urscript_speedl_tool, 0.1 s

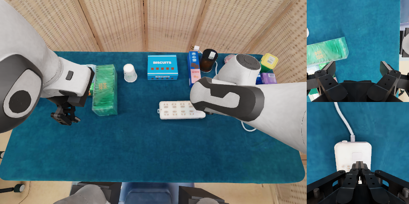R 232 668 246, -10 99 -5, 2 -5 -100, 1. L -223 450 169, 0 100 -1, -13 -1 -99, 85. Camera 754, 1 93 38, 100 -1 0

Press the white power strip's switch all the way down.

speedl(in_tool([0.001, -0.003, 0.032, 0.00, 0.00, 0.00]), a=5) # right
rq_move(255) # right
speedl(in_tool([0.000, 0.000, 0.000, 0.00, 0.00, 0.00]), a=5) # left
rq_move(0) # left
